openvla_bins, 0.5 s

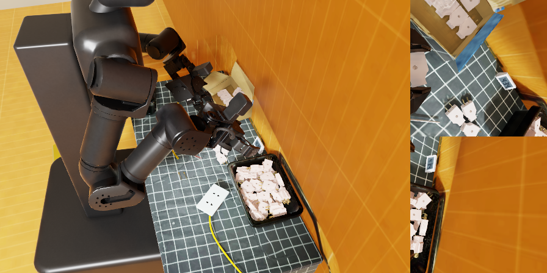R 142 6 1137, 71 15 69, 44 68 -59, 105. L 10 -117 1477, 57 72 39, -41 67 -62, 47. Camera 1094, 0 -68 -73

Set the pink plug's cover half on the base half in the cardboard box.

128 128 128 128 128 128 255 152 104 141 127 81 77 84
